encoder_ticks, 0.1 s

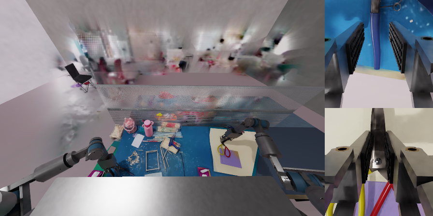R joints 131 -52 -100 -54 36 88 -5, 497 -586 50, 16 -2 -99, -16 -99 -1, 13. L joints -94 -54 141 -120 -36 96 -72, 236 344 47, -20 -5 -98, 24 -97 1, 28. Torso joints 193. Base. Camera 52 4 866, 75 -1 -66, -1 -100 0
3543,1454,912,1433,2457,3045,1986,13,983,1437,3654,683,1638,3135,1232,28,193,0,0,2048

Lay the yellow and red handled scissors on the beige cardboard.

3543,1453,912,1438,2456,3039,1984,0,983,1437,3654,683,1638,3135,1232,30,193,0,0,2048
